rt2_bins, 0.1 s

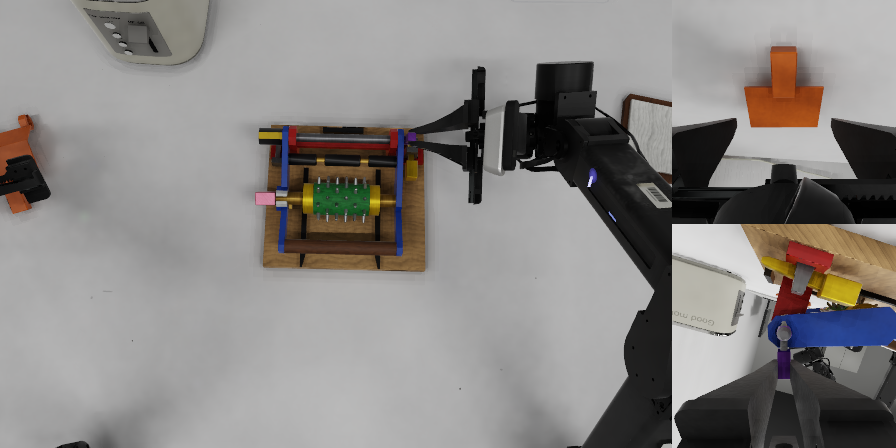R 441 -100 100, 7 97 -24, -96 0 -28, 10. L 386 468 63, 61 20 -76, -31 95 0, 87. Camera 160 5 759, 24 0 -97, 2 -100 0

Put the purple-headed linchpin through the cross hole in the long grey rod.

0 128 128 127 128 128 128 255 128 128 128 128 128 128 0
